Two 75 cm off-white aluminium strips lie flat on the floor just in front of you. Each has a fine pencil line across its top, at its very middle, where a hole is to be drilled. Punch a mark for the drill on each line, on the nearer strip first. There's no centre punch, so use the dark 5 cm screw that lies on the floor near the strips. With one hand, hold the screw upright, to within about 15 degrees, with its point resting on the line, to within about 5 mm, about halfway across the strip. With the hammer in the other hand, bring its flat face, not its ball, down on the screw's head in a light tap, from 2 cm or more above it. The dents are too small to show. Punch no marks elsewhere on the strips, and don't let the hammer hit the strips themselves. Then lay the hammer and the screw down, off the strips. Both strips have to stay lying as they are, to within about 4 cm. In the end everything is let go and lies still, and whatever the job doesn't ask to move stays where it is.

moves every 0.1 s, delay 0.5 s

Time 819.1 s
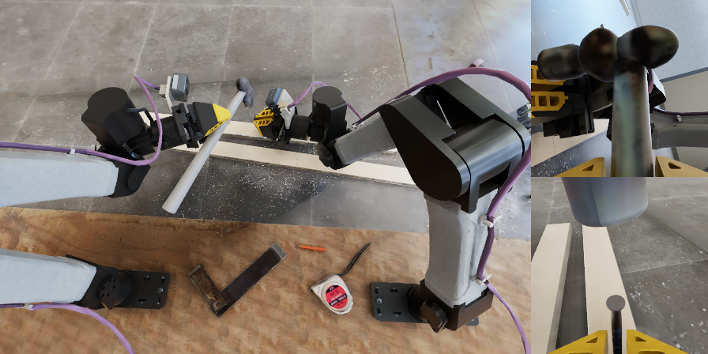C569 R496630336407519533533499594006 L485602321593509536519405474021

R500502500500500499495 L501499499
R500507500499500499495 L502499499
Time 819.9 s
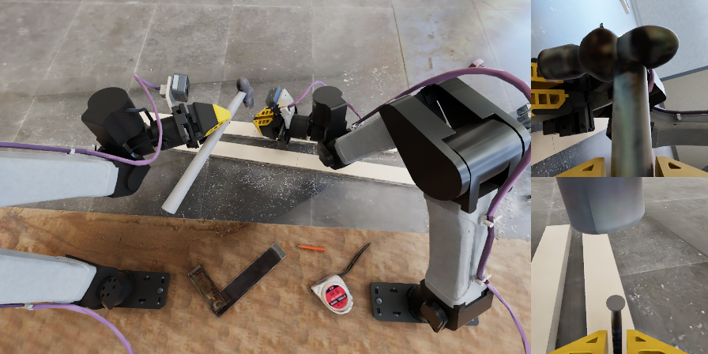C569 R496629336407519533533498594006 L485602320593509535519405474021

R500522498496499497495 L503500499
R500521497496499497495 L503500499
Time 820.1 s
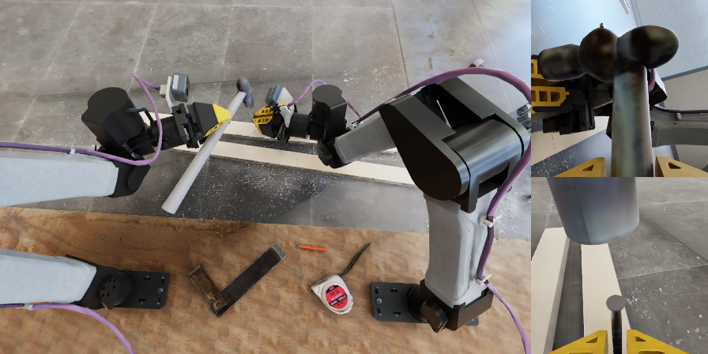C569 R496629337407518533533497594006 L485602320593509535519405474021

R501518497496500498495 L502500500
R501515497497500498495
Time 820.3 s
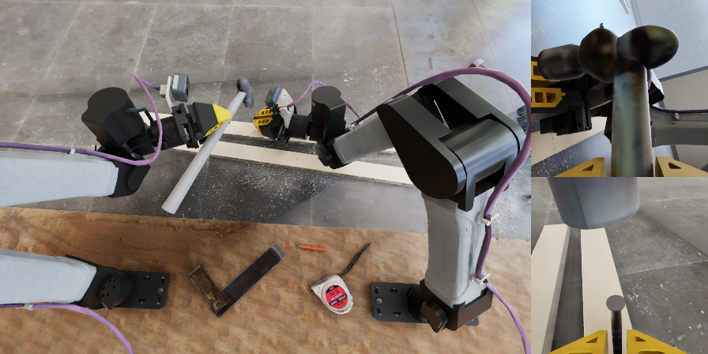C569 R496630337407519533533498594006 L485602320593509535519405474021

R501514497497500498495
R501514497497499498495
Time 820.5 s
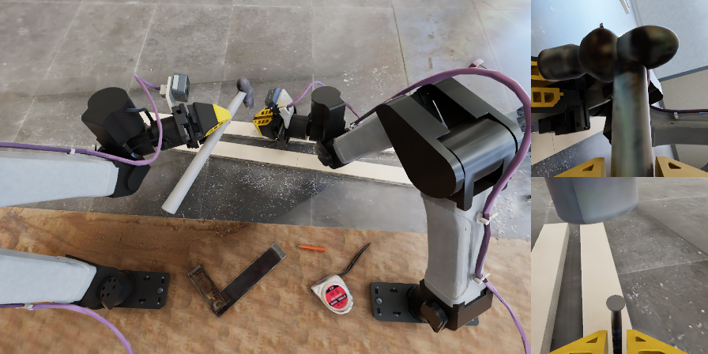C569 R496631337407519533533498594006 L486602320593509535519405474021

R501514497497499498495
R501512497497499498495
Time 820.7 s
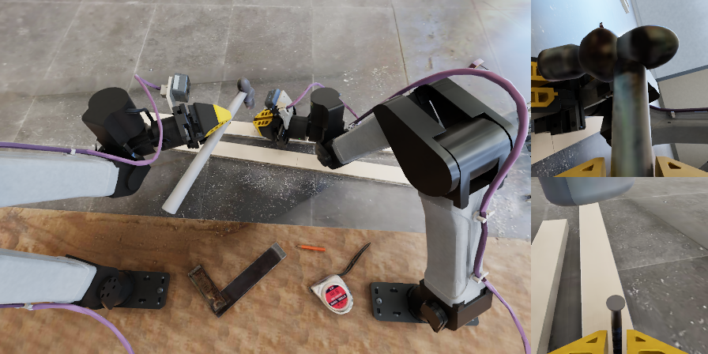C569 R496632337407519533533499594006 L486602320593509535519405474021

R500508498
R500504499
R500503500
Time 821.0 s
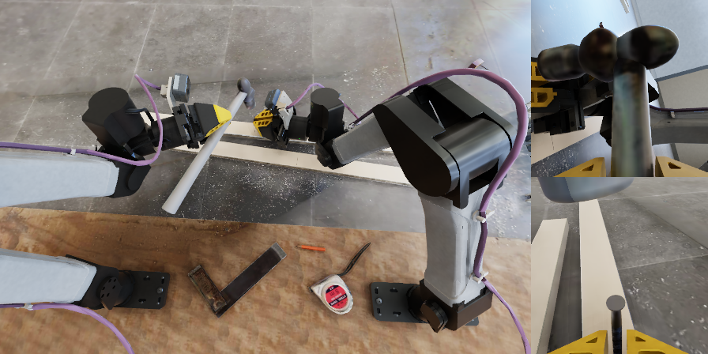C569 R496632337407520532533499594006 L486602320593509535519405474021

R500503500
R500502500
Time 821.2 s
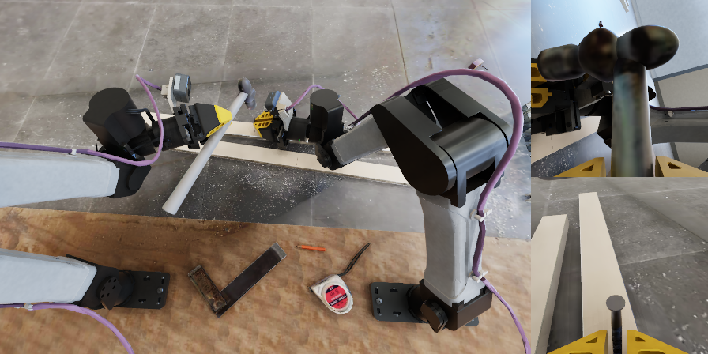C569 R496634337408521532533500594006 L486602320593509535519405474021

hold
hold
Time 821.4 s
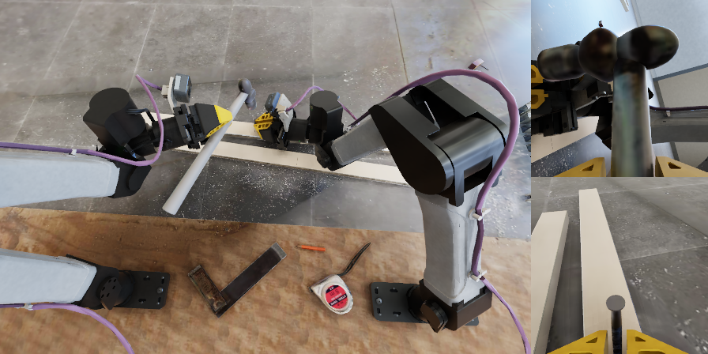C569 R496635336408521532533501594006 L486602320593509534519405474021

hold
hold
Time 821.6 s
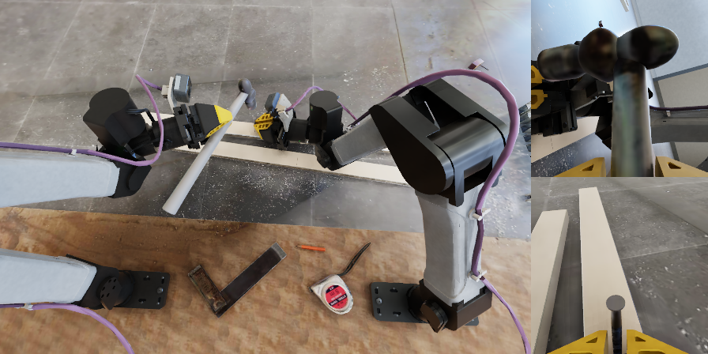C569 R496635336408522532533501594006 L486602320593509534519405474021

hold
R501502499
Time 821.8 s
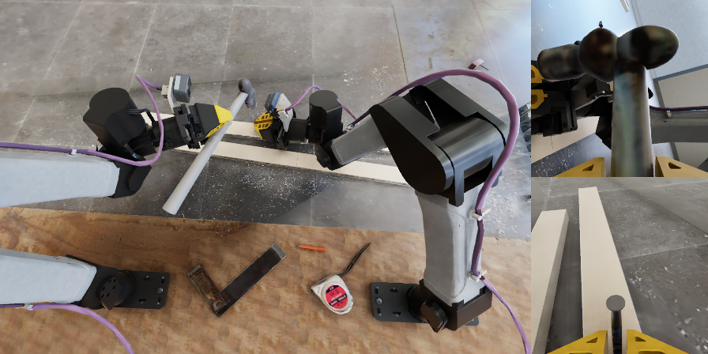C569 R496635337408522532533501594006 L486602320593509535519405474021

hold
hold
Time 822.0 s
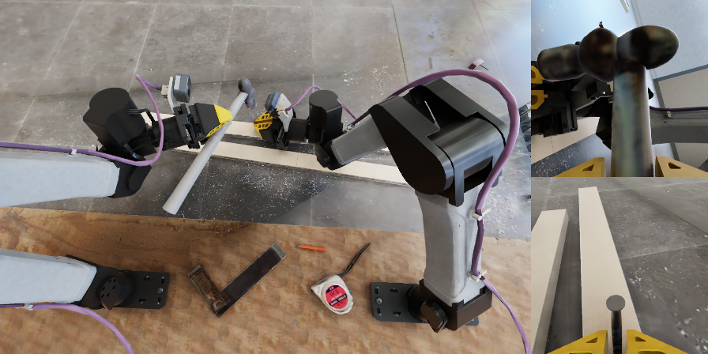C569 R496635337408522532533501594006 L486602320593509535519405474021

R500502499 L504537506490501503490
R500503499 L507573513479501506490
R500503499 L503540506488501503490
R500502499 L497487492503500499490
R500502499 L493455484510499497490
R500501499 L493446483513500496490
R501479498503500502495 L491456487512499496490
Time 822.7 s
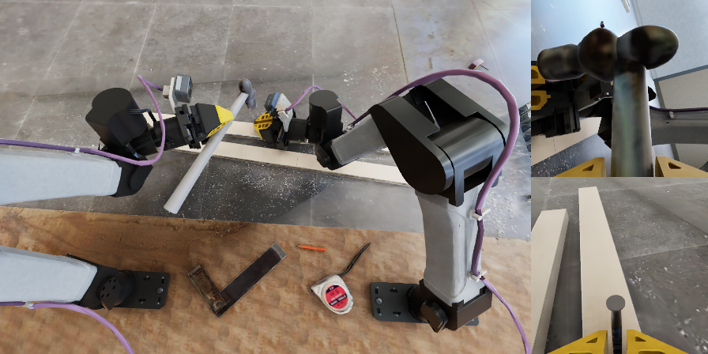C569 R496635337408522532533500594006 L487606321593511534520405477021

R501457497507500504495 L488473490507498498490
R504460494506499500495 L488504492502503507490
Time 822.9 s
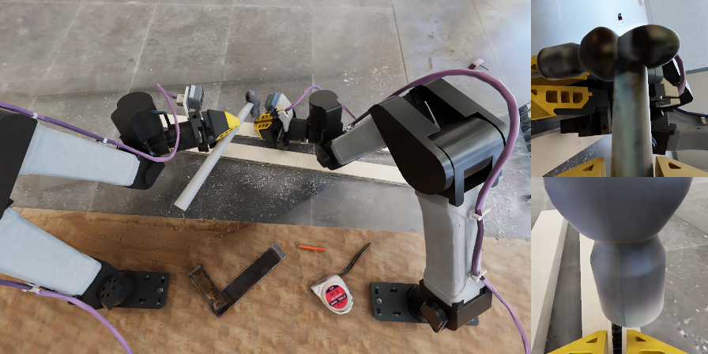C569 R496635337408522532533500594006 L488614324593515533522404482021

R506463491505498496495 L488526493500507517490
R511472491503496489495 L486527503503508521490
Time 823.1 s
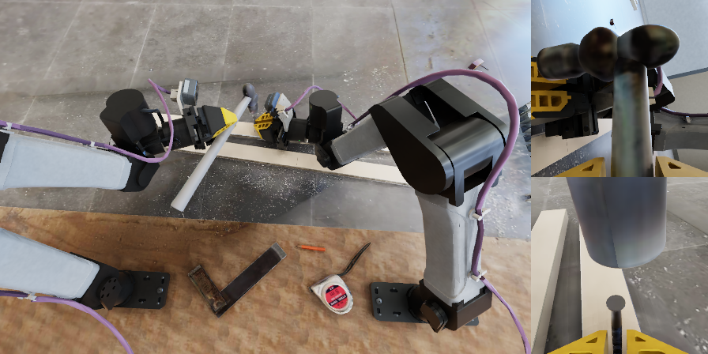C569 R496635337408522532533500594006 L487602322593508535519406472021

R518485489499495484495 L487517511508509521490
R524494488496495481495 L487503519514509519490
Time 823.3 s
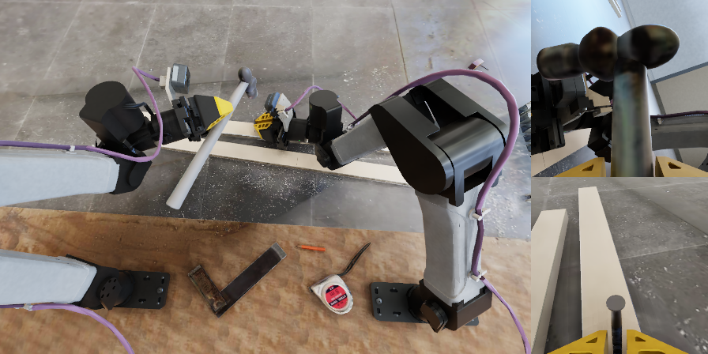C569 R496635337408522532533501594006 L487597322593504536517407467021

R530496491496496480495 L487500522517509519490
R532492497497497480495 L488505524517509520490
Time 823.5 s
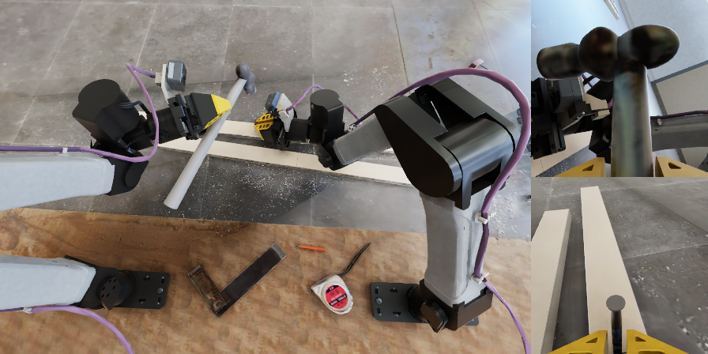C569 R497633335408523531532501595006 L486597321593506536519409465021

R531484502500497481495 L489514525514508520490
R531480504501497481495 L491520527512507521490
